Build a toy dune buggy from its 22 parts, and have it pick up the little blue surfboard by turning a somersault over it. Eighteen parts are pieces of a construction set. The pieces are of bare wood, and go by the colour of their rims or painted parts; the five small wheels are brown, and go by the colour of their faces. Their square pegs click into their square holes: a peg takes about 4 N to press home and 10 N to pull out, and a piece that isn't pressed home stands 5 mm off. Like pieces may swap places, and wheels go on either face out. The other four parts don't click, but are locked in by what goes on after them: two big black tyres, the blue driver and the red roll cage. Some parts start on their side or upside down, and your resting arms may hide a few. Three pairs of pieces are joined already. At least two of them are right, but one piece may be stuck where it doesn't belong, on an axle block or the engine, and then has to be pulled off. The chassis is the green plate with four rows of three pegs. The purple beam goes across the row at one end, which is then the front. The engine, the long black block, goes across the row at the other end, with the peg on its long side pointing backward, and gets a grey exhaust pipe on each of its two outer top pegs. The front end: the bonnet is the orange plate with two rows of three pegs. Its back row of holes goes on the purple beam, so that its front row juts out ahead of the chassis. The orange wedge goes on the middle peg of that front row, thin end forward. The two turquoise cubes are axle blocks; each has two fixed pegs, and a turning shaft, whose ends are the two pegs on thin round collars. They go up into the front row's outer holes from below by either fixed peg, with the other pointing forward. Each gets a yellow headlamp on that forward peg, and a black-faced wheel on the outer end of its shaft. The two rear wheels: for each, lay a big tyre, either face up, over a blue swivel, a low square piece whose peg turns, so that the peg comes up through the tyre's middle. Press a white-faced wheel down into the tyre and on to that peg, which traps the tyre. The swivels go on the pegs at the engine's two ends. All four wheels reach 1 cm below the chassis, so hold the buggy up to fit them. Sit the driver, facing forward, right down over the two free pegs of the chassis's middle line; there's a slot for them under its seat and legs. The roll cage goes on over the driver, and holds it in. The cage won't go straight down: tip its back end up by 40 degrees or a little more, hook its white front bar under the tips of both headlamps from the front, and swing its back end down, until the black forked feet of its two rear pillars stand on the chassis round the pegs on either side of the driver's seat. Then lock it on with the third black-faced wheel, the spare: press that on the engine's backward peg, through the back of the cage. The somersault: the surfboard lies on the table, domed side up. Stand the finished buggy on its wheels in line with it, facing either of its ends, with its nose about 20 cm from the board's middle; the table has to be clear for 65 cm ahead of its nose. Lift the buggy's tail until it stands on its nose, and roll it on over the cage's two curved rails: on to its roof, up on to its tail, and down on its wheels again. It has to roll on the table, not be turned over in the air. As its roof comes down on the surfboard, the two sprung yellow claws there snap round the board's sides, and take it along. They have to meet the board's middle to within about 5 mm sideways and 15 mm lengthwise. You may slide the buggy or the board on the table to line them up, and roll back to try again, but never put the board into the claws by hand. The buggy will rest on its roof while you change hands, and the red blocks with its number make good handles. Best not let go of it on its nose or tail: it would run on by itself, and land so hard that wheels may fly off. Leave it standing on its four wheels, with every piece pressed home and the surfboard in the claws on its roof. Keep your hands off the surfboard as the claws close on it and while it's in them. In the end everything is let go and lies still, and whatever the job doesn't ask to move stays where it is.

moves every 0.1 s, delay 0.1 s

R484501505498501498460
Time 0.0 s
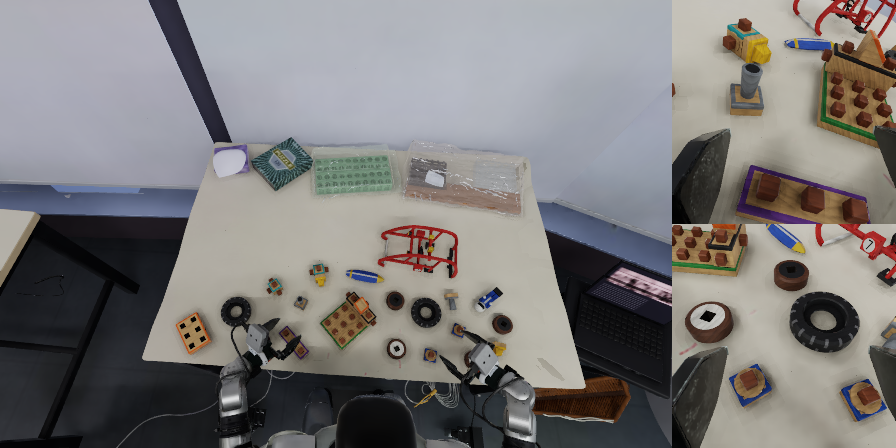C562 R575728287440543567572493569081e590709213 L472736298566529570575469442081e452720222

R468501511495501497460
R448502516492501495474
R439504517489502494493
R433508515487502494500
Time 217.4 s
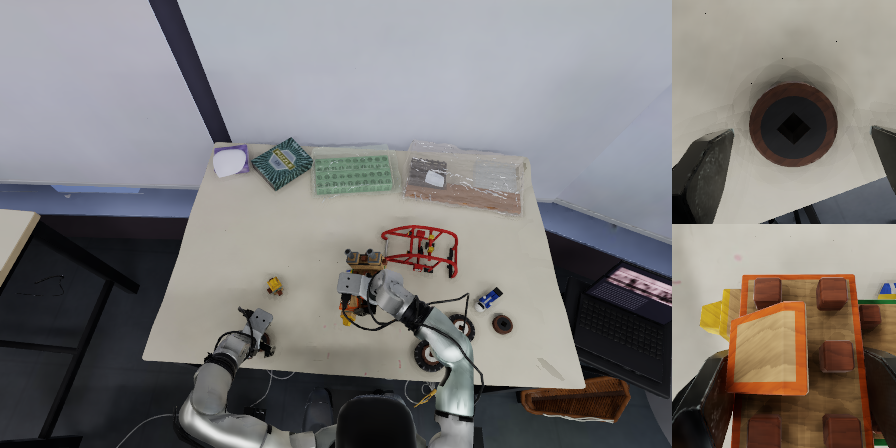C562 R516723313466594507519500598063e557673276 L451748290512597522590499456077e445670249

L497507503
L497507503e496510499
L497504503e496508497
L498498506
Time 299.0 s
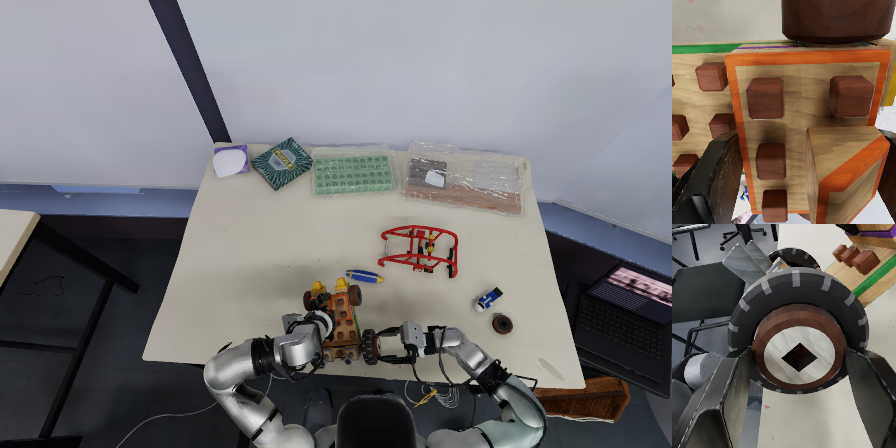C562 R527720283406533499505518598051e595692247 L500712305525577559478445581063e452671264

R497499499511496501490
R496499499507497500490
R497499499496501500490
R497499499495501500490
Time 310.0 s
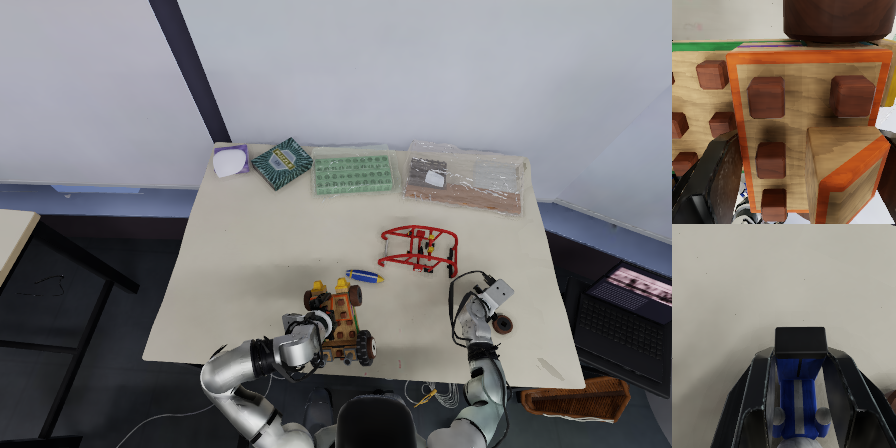C562 R618743324568554550560500420025e584703258 L500712305526576559479445581063e451668263

R500500500500500500486
R500485500498498499490
R500470499496496498490
R497470500488487495490
R493479500481479493490
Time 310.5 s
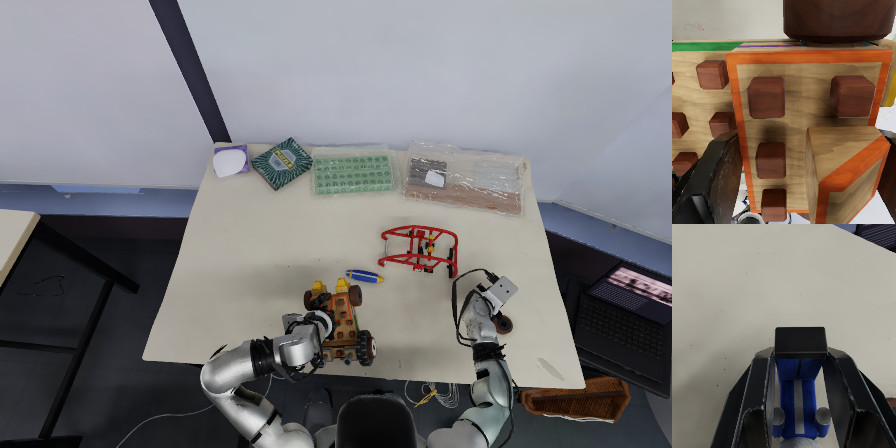C562 R619735324567553551564494423025e587699257 L500712305526576559479445581063e451668263

R491493497475474491490
R489501494474473490490
R487507491473473490490
R487508490474473488490
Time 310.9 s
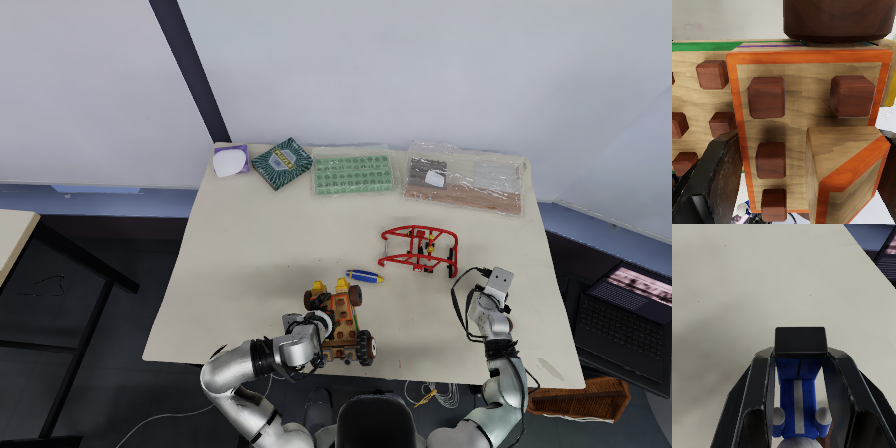C562 R615732324556563555582468453025e589692257 L500712305526576559479445581063e451668263

R487510488473473488490
R487511488474474488490
R489510487474474487490
R490510487474474487490
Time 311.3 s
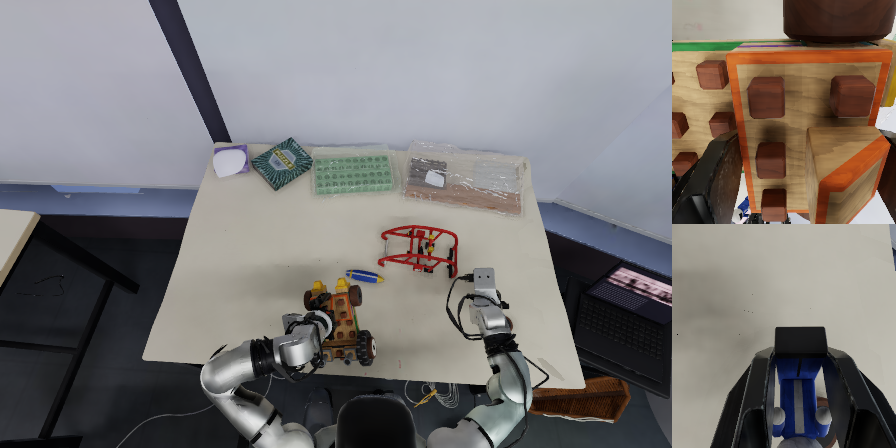C562 R610734322547572552587451489025e589687259 L500712305526576559479445581063e451668263

R491510487474474487490
R491510487474475487490
R489511487474474487490
R489511488474474486490
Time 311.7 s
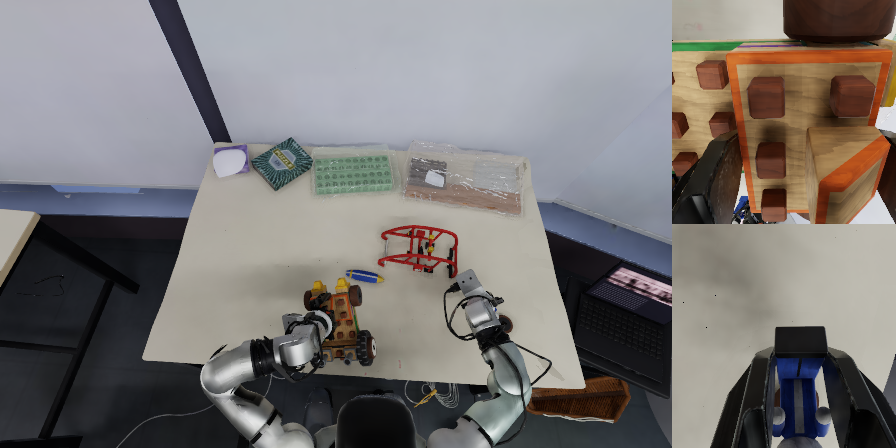C562 R605737319540581543577444532025e587683262 L500712305526576559479445581063e451668263

R490511488474474486490
R490510489474474486490
R491509489475474487490
R491509489475473487490
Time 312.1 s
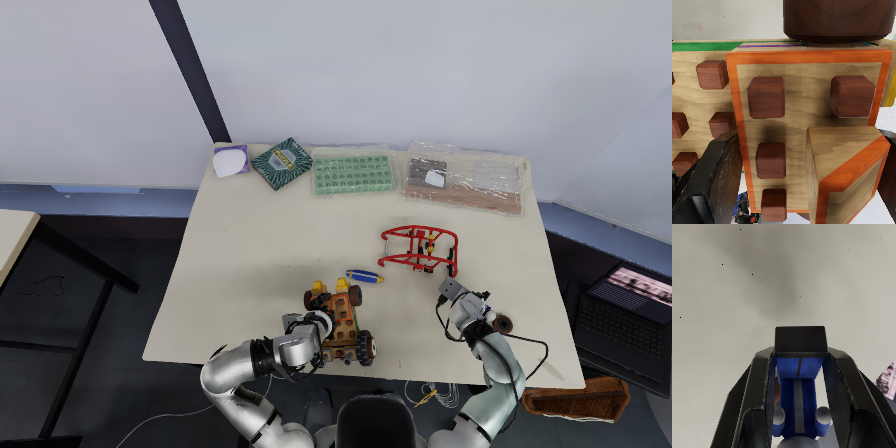C562 R599740316539587531552452570025e583680266 L500712305526576559479445581063e451668263

R491509489475473487490
R490508490475473487490
R492509491476473487490
R493509493476473487490e488505507
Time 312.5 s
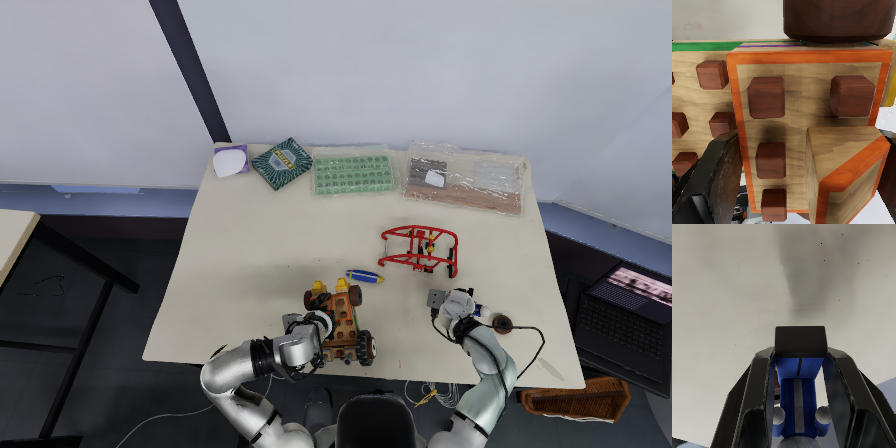C562 R593743313543589516515476596025e578679269 L500712305526576559479445581063e451668263

R497508495479477488490
R500506499483481490490
R502510499490489493490
R503513500495494496490
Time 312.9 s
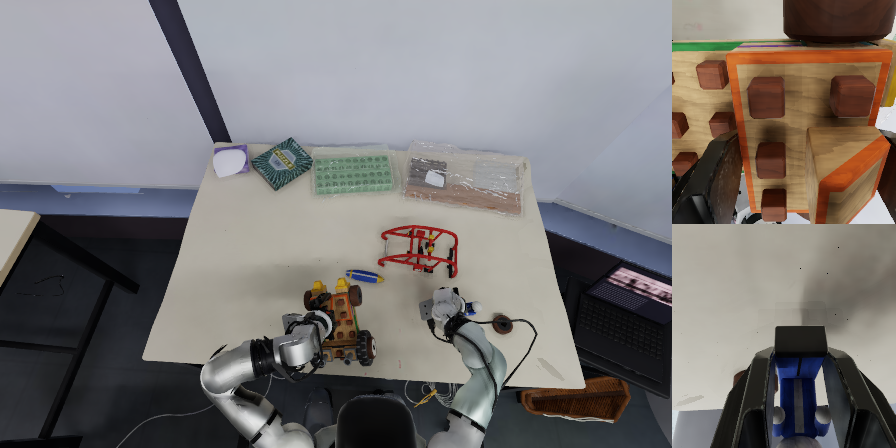C562 R591746311549587508488498599025e575681271 L500712305526576559479445581063e451668263

R504513500498499498490
R504510502
R503505503
R503501502
